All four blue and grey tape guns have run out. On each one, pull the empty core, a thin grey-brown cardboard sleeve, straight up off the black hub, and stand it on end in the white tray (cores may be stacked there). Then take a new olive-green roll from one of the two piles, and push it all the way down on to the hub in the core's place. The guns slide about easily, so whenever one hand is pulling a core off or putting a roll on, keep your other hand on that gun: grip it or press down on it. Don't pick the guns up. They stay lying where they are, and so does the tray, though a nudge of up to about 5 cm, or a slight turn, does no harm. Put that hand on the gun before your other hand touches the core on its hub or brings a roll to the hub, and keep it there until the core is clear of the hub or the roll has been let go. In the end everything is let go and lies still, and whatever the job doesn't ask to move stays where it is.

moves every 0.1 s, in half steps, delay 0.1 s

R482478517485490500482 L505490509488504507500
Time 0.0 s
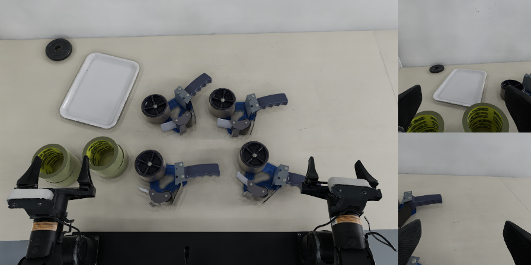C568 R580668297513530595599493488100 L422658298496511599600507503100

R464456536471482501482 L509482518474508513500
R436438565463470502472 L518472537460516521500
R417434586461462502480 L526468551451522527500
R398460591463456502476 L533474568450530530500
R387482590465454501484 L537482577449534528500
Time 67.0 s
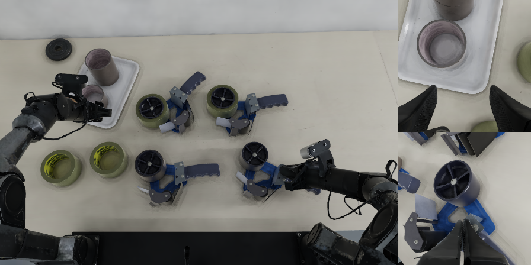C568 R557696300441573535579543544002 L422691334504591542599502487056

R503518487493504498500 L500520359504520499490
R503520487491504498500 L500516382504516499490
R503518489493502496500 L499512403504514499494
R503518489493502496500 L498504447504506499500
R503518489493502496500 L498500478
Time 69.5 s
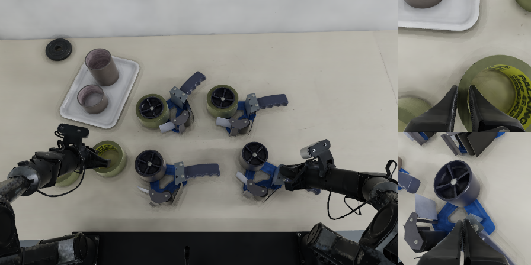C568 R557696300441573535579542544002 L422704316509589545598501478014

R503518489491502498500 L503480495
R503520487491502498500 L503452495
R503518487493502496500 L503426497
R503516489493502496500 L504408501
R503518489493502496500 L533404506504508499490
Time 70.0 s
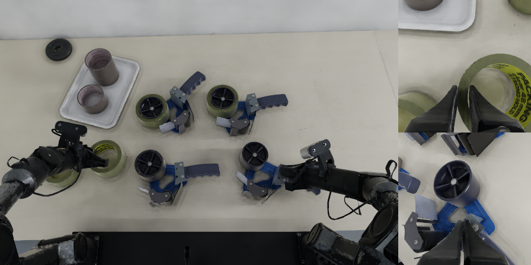C568 R557696300441573535579542544002 L422697315510590542597500477014

R503518487493504498500 L564404506506516498490
R503518487493502496500 L606418511510528497490
R503518489493502496500 L634432514514534496490
R503518489493502496500 L649442516513538494490
R503518489491504498500 L655442517514540492490
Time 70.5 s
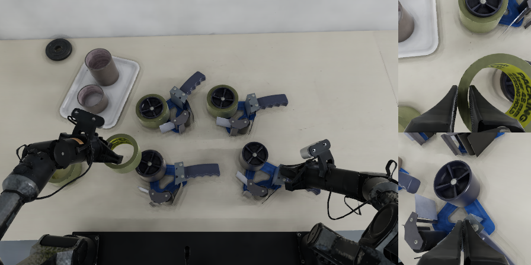C568 R557696300441573535579542544002 L444684315520589542590500456014

R503518487491504498500 L658448520514540492490
R503518487493502496500 L660458519514542492490
R503518487493502496500 L663466521514542490490
R503518489493502496500 L665470522515542488490
R503518489493502498500 L670476523515542486490
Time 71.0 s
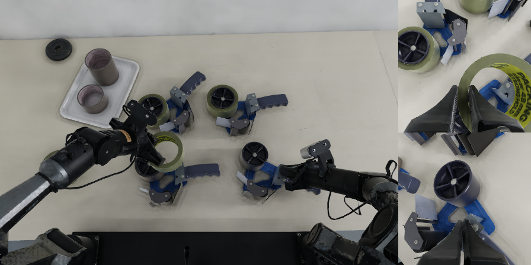C568 R557696300441573535579542544002 L476679317536586537572500430014

R503518489491504498500 L672482523515544486490
R503518489493502496500 L672488523512544484490
R503518487493502496500 L671492521512544484490
R503518487493502496500 L671494521512542482490
R503518489493502496500 L671496519512542482490
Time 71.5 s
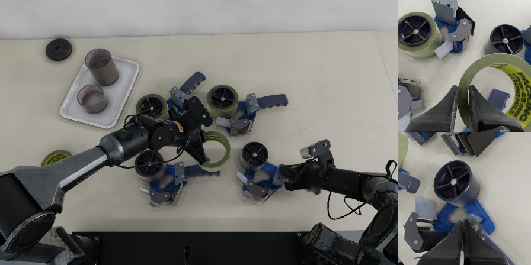C568 R557696300441573535579542544002 L514683320553581524542500409014

R503518489493502498500 L643502518510530485490
R503518489491504498500 L615508513507518488490
R503518487493502496500 L569500509504506491490
R503518487493502496500 L537486509504502493490
R503518487493502496500 L519482507505500495490
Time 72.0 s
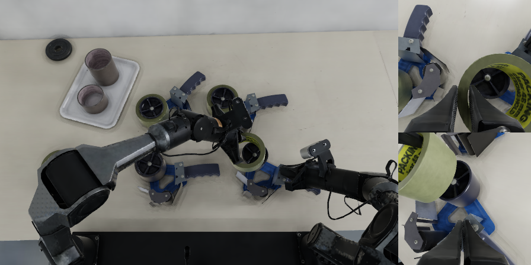C568 R557696300441573535579542544002 L530688321558579519531500405014

R503518489493502498500 L515474509504498493490
R503518489493502498500 L513472509504498493490
R503518489493502496500 L513472509504498493490
R503518489493502496500 L510474508504498493490
R503518489493502496500 L507480504503498495490
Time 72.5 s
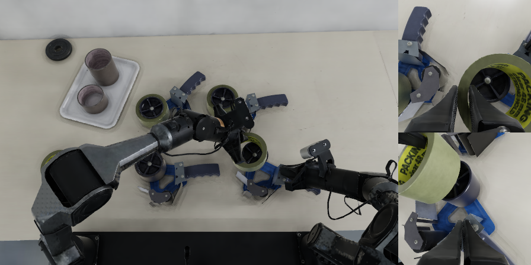C568 R557696300441573535579542544002 L531687322559578520531500405014

R503518489493502496500 L504486501
R503518489493502496500 L502488501
R503518487493502496500 L501492502
R503518487491504498500 L501496502
R503518487491504498500
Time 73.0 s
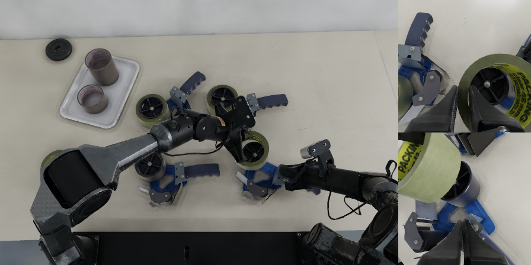C568 R557696300441573535579542544002 L532685322560577520532500405014

R503518489493502496500
R503518489493502496500
R503518489493502496500 L504512501501500498490
R503518487491504498500 L508524500
R503518487491504498500 L515532500503502497490
R503518487491502496500 L516542498
R503518489493502496500 L516546498496502509490
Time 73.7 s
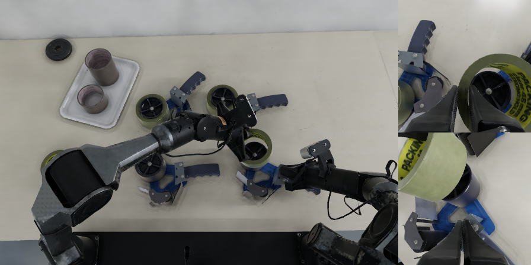C568 R557696300441573535579542544002 L535686323563574523532502405014

R503518489493502498500 L516542500492502517490
R503518487493502498500 L515538502489500528490
R503518487493502496500 L510548499484502540490
R503518487493502496500 L501562496484500540490
R503518489493502496500 L494572491487500537490
